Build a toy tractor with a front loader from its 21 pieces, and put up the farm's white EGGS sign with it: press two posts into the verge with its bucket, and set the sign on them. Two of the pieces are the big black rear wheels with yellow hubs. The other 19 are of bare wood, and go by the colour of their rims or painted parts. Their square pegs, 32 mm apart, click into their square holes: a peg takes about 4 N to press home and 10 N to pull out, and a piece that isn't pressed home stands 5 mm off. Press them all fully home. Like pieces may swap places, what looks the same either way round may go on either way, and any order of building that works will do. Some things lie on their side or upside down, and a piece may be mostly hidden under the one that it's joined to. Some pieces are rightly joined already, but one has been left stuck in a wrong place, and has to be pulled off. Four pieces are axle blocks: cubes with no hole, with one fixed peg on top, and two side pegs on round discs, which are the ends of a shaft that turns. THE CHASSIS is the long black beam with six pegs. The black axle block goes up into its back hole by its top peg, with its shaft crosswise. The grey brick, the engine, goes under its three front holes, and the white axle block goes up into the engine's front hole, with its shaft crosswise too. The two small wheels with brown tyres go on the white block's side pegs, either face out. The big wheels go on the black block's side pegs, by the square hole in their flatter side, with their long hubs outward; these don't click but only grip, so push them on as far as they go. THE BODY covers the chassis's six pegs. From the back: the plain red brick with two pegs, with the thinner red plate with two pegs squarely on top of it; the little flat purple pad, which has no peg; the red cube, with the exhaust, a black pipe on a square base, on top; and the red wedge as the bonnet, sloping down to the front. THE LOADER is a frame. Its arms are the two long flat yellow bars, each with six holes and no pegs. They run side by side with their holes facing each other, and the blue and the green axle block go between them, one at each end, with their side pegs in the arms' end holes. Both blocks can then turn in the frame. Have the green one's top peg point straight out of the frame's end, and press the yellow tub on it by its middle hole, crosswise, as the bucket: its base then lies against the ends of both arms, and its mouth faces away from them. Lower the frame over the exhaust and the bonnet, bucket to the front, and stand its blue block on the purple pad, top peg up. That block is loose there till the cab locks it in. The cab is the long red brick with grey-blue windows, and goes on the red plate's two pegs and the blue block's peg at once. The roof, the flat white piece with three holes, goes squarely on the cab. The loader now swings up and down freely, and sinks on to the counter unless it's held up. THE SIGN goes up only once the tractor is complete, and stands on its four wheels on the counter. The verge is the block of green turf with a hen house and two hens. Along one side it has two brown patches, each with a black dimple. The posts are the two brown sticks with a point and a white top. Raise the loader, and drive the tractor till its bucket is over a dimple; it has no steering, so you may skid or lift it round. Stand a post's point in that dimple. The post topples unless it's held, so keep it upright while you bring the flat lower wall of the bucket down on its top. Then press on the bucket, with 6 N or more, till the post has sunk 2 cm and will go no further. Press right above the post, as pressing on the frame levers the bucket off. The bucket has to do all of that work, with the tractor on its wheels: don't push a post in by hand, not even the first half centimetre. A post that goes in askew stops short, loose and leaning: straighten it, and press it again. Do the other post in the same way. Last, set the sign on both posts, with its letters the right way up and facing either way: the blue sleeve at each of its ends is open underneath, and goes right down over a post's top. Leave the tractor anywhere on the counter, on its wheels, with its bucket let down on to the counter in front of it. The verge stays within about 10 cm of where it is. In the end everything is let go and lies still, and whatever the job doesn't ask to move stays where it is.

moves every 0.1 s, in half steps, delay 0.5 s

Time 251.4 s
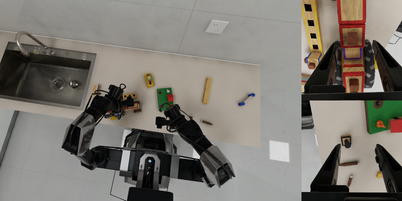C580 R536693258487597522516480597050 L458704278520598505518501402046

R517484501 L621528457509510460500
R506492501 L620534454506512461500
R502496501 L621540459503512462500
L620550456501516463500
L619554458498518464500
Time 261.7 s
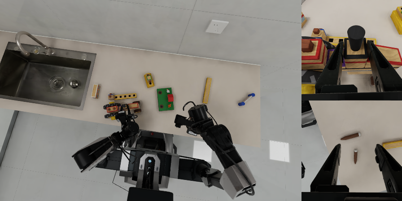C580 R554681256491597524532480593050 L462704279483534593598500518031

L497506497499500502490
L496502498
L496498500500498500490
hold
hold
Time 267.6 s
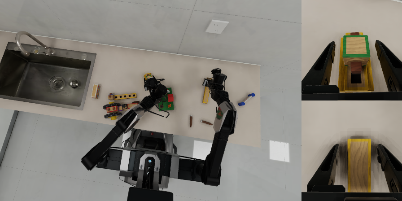C580 R609736331516577562597500474055 L499723333473534590596499529055

R501502498500500500470 L500500500500500500470
R499502497500500500470 L500498500500500500470
R500502500500500500470 L500498500500500500470
R499504497
hold
hold
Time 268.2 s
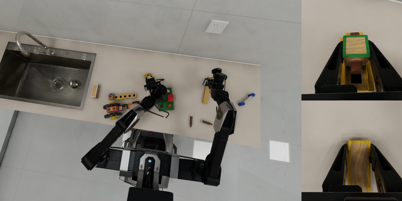C580 R609735332516576563597500474031 L499723333474533591596499528031

hold
R501488498 L500490500
R500474500 L500478500
R498442495 L503452499497506501490
R494410493 L507426499498514499490
R476382470507500499490 L528412482497536501490
R461374448507500499490 L546418465494554504490
R443386425498500521490 L556436446495560507490
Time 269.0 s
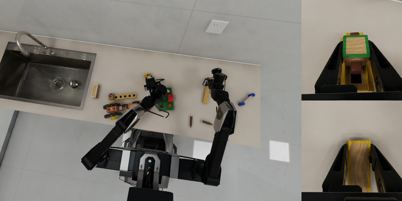C580 R609735331516577562597500474031 L499723332474534590596501528031

R439398421491504540490 L566446439499562508490
R445414421482510551490 L573456432505562509490
R450426424477512558490 L573458432508560508490
R453430434474516560490 L574464430512560507490
R455436437468520563490 L576464431515558506490
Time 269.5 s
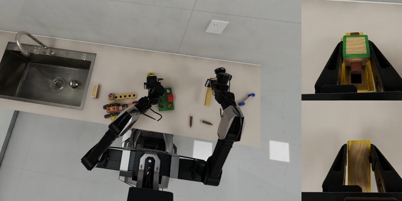C580 R602714322512578561596506474031 L506708327503540592600506494031

R453442442465522561490 L576466431518556504490
R452450444460526561490 L577466429521558502490
R449466447454526561490 L576466431525556502490
R448470449452526560490 L576466431528554501490
R453480462457524549490 L577468429529550499490
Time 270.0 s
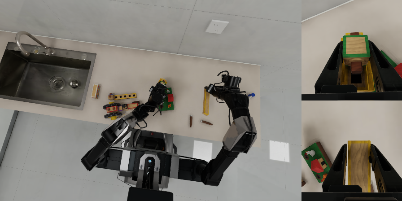C580 R587698302473587541578545456031 L524701311547538580581518444031

R456486470461520540490 L577472429529548499490
R467492481473514527490 L566476439525542498490
R476498490482508516490 L557476449521534496490
R487500494492502508490 L538478468515520496490
R492500499 L527482477511514496490
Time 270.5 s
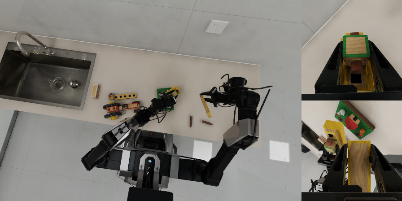C580 R574689288436574519536552422031 L542694294579526555545536418031

L515488487506508496490
L507492494
L503494497
L503494497
L503494497
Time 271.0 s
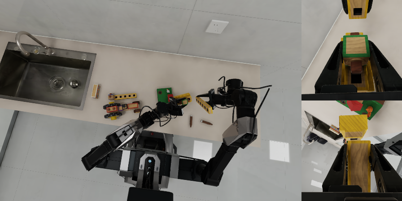C580 R570688286427567514523544413031 L553690284591519536524548416031

L503496497
L503496497
hold
hold
hold
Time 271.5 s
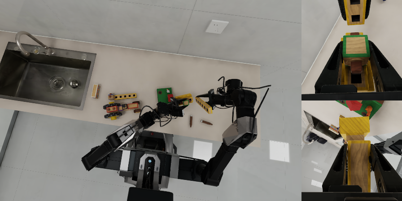C580 R569688286427566514523544413031 L554690284592518536523549416031

hold
R495494496506500501490
R492488494513498501490
R479490489508498501490
R471496492
R471504492
R476506494
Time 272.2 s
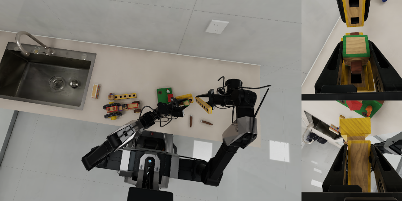C580 R569688286427566515523545414031 L554689283592517535523549416031

R486506496
R488506497
R494504499
hold
hold
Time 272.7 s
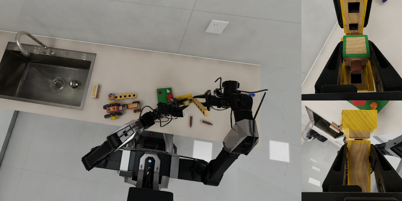C580 R564688285426565517523549416031 L554689283592517535523549416031

hold
R502502501
R501504503
R501504503
R502504501
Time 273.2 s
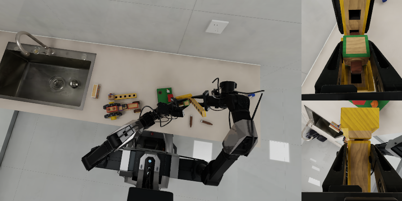C580 R562688285426565517524549416031 L554689283592517535523549416031

hold
hold
hold
hold
R500504500
R500504500
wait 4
R500502500
hold
R496502500
R494502499
R492502499
R490500498
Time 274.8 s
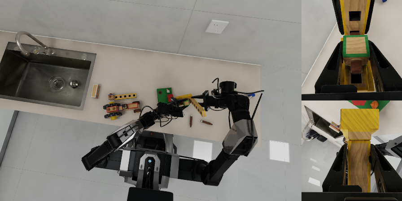C580 R562689285426565517524549416031 L554689283592517535523549416031

R492498499
R492498499
R494498499
R498496499
hold
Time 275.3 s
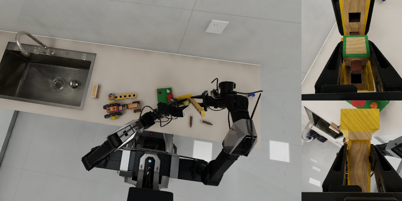C580 R562690285426565517523548416031 L554690283592518535523549416031

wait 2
R488498497501500503490 L502498496
R476500494499498506490 L502496495
R477500492499496506490 L505496493500502500490
R475498491498494505490 L507494490
R477496492498494505490 L509492489501504498490
R479496493498494504490 L508492486
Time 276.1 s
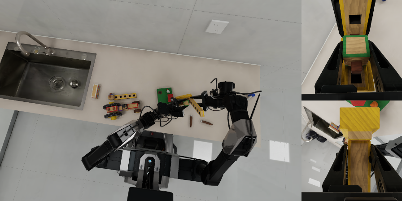C580 R560690284426565517523548416031 L554690283592517535523549416031

R475496491498494505490 L511492485502504496490
R474496491498494505490 L511492485502506496490
R475496491498494505490 L511492485502506496490
R475496491498494505490 L511492485502504496490
R485498495498496504490 L508494491
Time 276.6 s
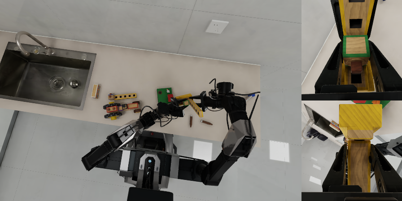C580 R559690284425564517523549416031 L554690283592518536523549416031

R493500497500498500490 L504498495501502498490
R500500500 L503500499500500500490
R507502503501500498490 L500502500
R506502501
R504500500
hold
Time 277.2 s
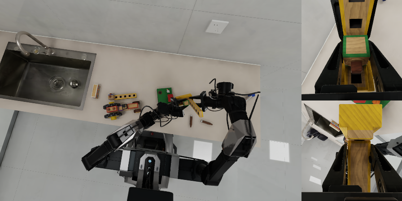C580 R559690284425563517523549416031 L554690283592518535523549416031

R504502502
R504504502
hold
hold
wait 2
R500500500500500500517
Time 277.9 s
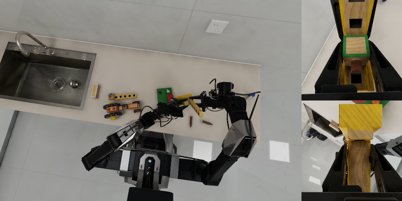C580 R559689284425564517523549416031 L554690283592517535523549416031

R500500500500500500517
R500500500500502500515
hold
hold
hold
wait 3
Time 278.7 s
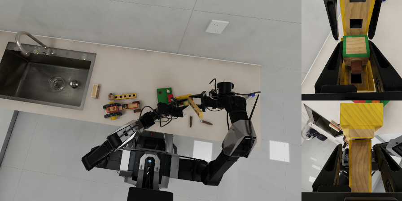C580 R559690284425564517523550416047 L554690283592518535523549416031

hold
hold
R510492498
R517484496
R540470493501500494500 L499502497494498499490
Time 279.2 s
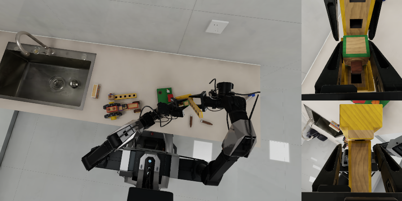C580 R559690284425564517523549416047 L554690283592518535523549416031

R555460494500502489500 L498506495485498500490
R575478493501510468500 L494512484463494499490
R586506494501514448500 L490516478447492497490
R584526488501514442500 L489516471434488495490
R583534486502516440500 L487518470427484497490
R580546482501518442500 L488518468426480498490
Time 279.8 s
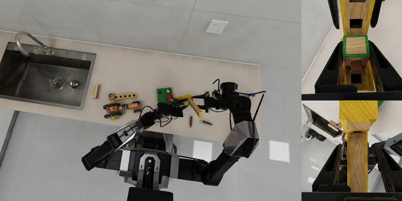C580 R565684282427566517525548416047 L554691283592519535523545414031

R573552482501520444500 L488516468426478498490
R559544484500516454500 L488516468428476501490
R548536486500512465500 L487514470429474502490
R532524492501508478500 L489512471429470502490
R520516494499504487500 L490512472431468503490
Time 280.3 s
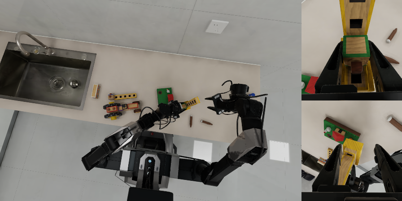C580 R587693280473593524533533412047 L551697276588536530536488408031

R510506498501502494500 L490514472433464504490
L490516472434462506490
L490516472436460507490
L490516472438458508490
L490522474437456510490
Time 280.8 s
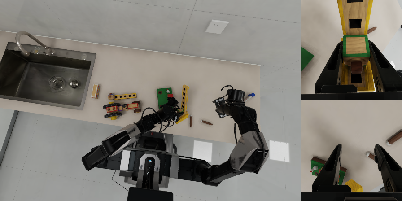C580 R599701278503597526531524408047 L547703269580555522557438447031

L490526474438454512490
L491528476442452514490
L492530473443452516490
L491530474444450517490
L491530474446448518490
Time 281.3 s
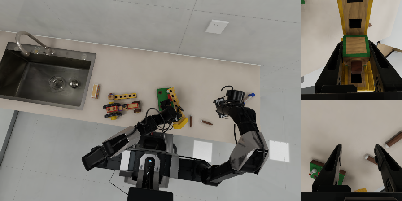C580 R600701278503597526531524408047 L544706262570570513569429514031

L493534477450444520490
L494536478451444522490
L495540482457448523490
L497544488463450521490
L500548491474466515490
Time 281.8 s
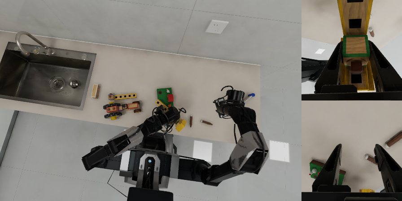C580 R600701278503597526531524408047 L541713257556583503554461574031

L501550494485484509490
L500540496494494504490
L497530497
L497514497
L497506497
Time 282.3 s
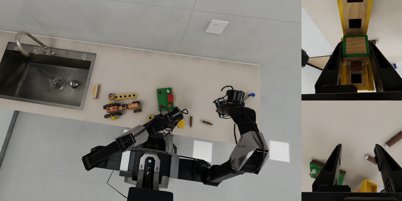C580 R600701278503597526531524408047 L540721254542591495518497598031

hold
hold
hold
L499502497499498502518
L498502499499498502518
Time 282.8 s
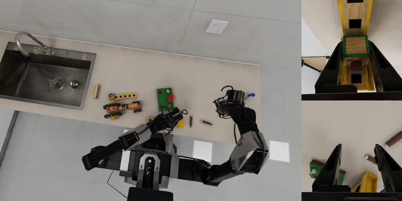C580 R600701278503597526531524408047 L540727254541591494516500599031

L498502499499500502515
hold
hold
hold
hold
hold
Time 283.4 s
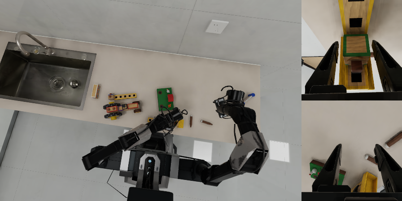C580 R600701278503597526531524408047 L540727253541591494515500599047

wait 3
L497488501
L496476500
L488440503
L480410506
L461384524
L440380542502500495500
L414402563
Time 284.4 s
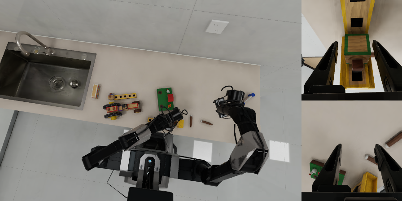C580 R600701278503597526531524408047 L540726253539592493515501599047

L398422573
L385448579502490505500
L382464581504486511500
L382482580507486514500
L382492581508484517500
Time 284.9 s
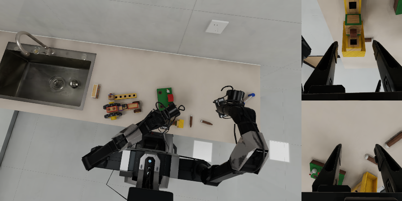C580 R600701278503597526531524408047 L528703259540591493517500599047

L382506580504484521500
L384516580503484523500
L390534581501484522500
L392550577499482523500
L401572568496484524500
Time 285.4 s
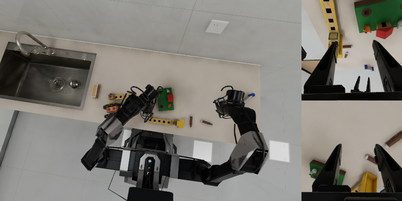C580 R600701278503597526531524408047 L501696278532595500508497600047

L411586559494486524500
L439590541492488518500
L460590526492490514500
L479564513496496509500
L490544502498498505500
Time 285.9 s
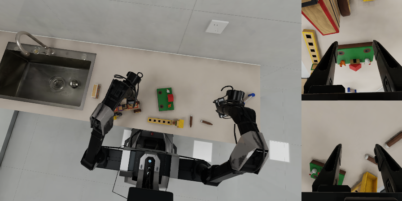C580 R600701278503597526531524408047 L474705296512599504496497600047

L496520500
L498506499
hold
hold
hold
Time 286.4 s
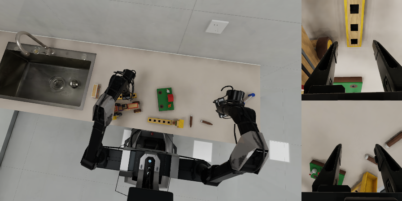C580 R600701278503597526531524408047 L465723302501600499490501600047

L499496502
hold
hold
hold
L499518502500500500508
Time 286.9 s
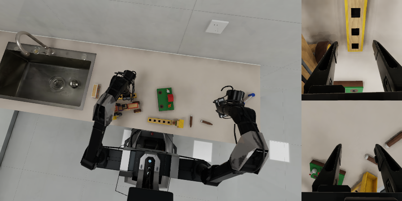C580 R600701278503597526531524408047 L465723302501600499490501599047

L499536502500500500508
L496554498497502501505
L497562497
L497552497
L496542494
L497522497
L499510497
L498506499
L498504499
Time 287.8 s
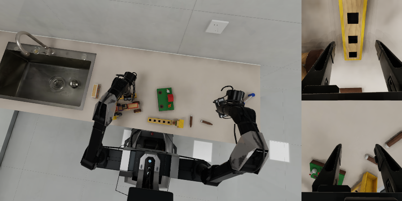C580 R600701278503597526531524408047 L465733303501600500490500599055

L498504499
L498504499
L498504499
hold
hold
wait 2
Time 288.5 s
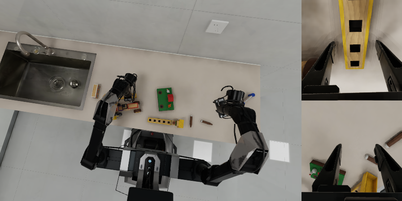C580 R600701278503597526531524408047 L465735302501600500490500600055

L500500500500500500460
L500500500500500500460
L500500500500500500460
L500500500500500500470
L500500500500500500470
L500500500500500500470
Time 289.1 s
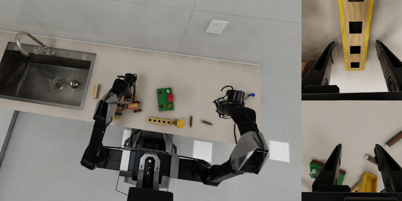C580 R600701278503597526531524408047 L465736302501600499490501600042

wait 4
R493494501502498505500 L500488500
R486486503505498509500 L500476500
R471466502514494523500 L505460504503500499490
R459448504520492535500 L508448508504500495490
R453432503527488544500 L527444518513502486490
R446422505531484553500 L545444526521504477490
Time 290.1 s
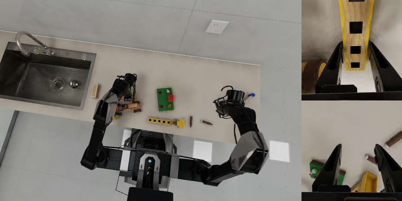C580 R599701278502596526531524408047 L464736302500600499490501600031

R444418504534480556500 L570442524529506464490
R444422504534476556500 L585436515532510457490
R440432507535474555500 L596434505533514455490
R439442510533472554500 L597434499531514455490
R442464512525474543500 L598438490531516455490
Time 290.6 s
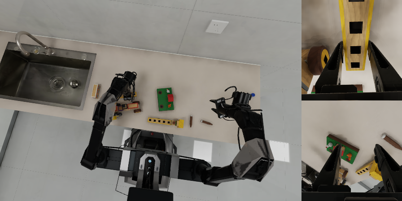C580 R587689279467585541527550418047 L468726305508600505491495599031

R447484516521478533500 L596440485531520455490
R459502515513484521500 L596442481529522454490
R469512511506490511500 L597442479529522454490
R487510505500496504500 L595444476528524456490
R493506501 L595444472527528457490
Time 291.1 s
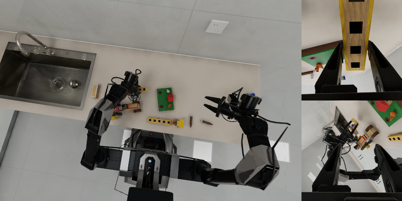C580 R572671281424544548511581443047 L490712308546584528495471596031

R497504501 L596444470527530457490
R497504501 L595446467527530457490
L595452463527530459490
L594452460526532461490
L592452455528534462490
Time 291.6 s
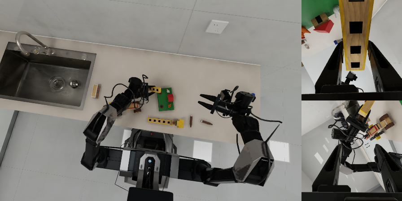C580 R566670283417533545507586449047 L513699304580552532498449586031

L590446454530534461490
L585444450531534463490
L582444446530534465490
L564448447526530470490
L550452450522524475490
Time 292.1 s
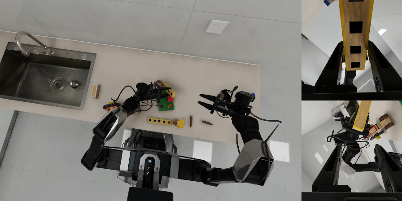C580 R566671283417533545507586449047 L535686296598514516498431572031

L531466463513516484490
L519474471509510489490
L510482482505506493490
L505488489
L502492495
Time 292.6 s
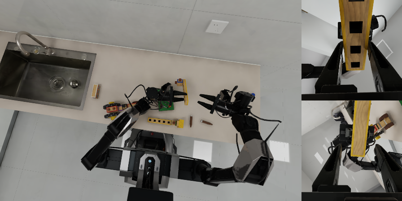C580 R566671283417533544507586449047 L552675285599487490495417555031

L502494495
L502494495
L501492494
L501494494
L502498496
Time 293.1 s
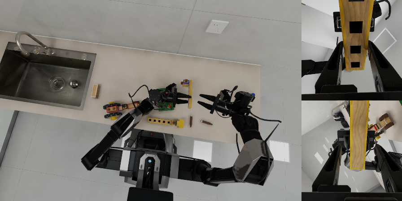C580 R566671283417533544507586449047 L554672282598483486493415552031

hold
hold
hold
R485508509499500502500
R470518518498498504500
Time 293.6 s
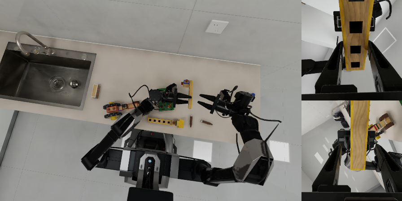C580 R566671283417533544507586449047 L554672282597483485493415552031

R455528524
R449534526
R456526520
R467518512
R484510506
R495506502
hold
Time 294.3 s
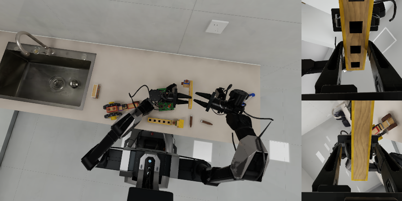C580 R558674288416532544506586449047 L554672282597483485493415552031

hold
hold
R503502499500500500460
R502500501500500500460
R500500500500500500467
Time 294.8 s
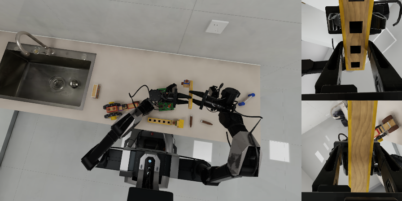C580 R554676289415532543506586449047 L554672282597483485493415552031

R500500500500500500470
R502500501500500500470
R500500500500500500470
hold
hold
hold
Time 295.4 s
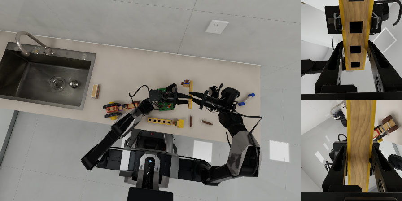C580 R554676289416532543506585448031 L554672282597483485493415552031

hold
L500500500500500500517
L500500500500500500517
L500500500500500500515
hold
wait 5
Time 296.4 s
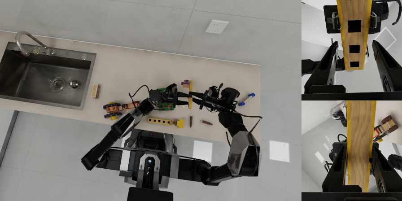C580 R554677290416532543506585448031 L554672282597483485493415552047

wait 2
L488502502
L476504505
L456508507517492501500
L439510510536482503500
L432508505559474506500
L436508496574470510500
L441510485579472515500
L442512479579476519500
R496506494504498495490 L442514477578482525500
